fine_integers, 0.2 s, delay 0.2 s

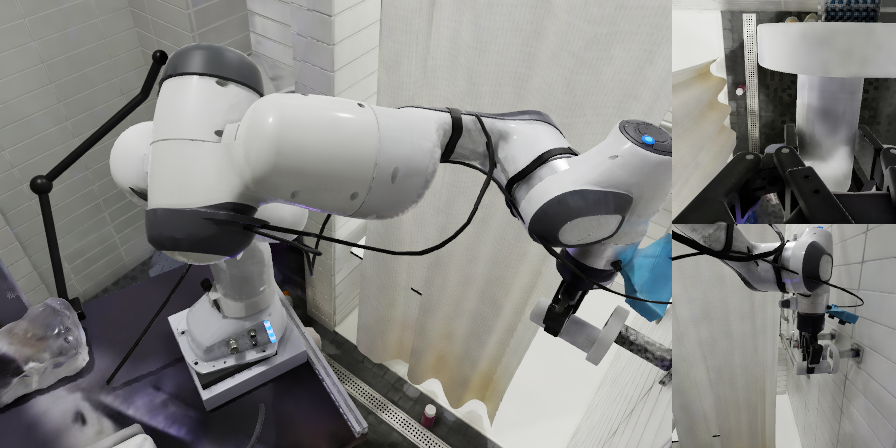R 363 -399 702, 2 0 -100, -94 -34 -2, 42. Camera -172 -637 1370, 36 62 -70, 86 -50 0
36315,-39898,70244,-25616,18007,-287,4183

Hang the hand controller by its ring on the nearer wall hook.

38143,-44058,69180,-26647,18571,-2872,184
